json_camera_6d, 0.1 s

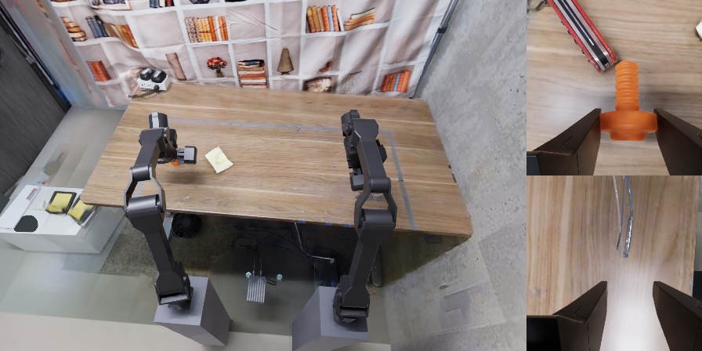R 322 -6 949, 35 48 80, -1 86 -51, 30. L -332 -57 1055, -6 20 98, 100 2 5, 30. Camera 945, 1 -57 -82
{"right": {"position": [0.322, -0.006, 0.949], "rotation": [0.935, -0.169, -0.310, -0.013, 0.861, -0.508], "gripper": 0.030}, "left": {"position": [-0.332, -0.057, 1.055], "rotation": [0.006, -0.980, 0.200, 0.998, 0.017, 0.054], "gripper": 0.030}}

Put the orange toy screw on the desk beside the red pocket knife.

{"right": {"position": [0.322, -0.006, 0.949], "rotation": [0.935, -0.169, -0.312, -0.014, 0.861, -0.509], "gripper": 0.030}, "left": {"position": [-0.394, -0.069, 1.064], "rotation": [-0.104, -0.976, 0.194, 0.989, -0.081, 0.124], "gripper": 0.020}}
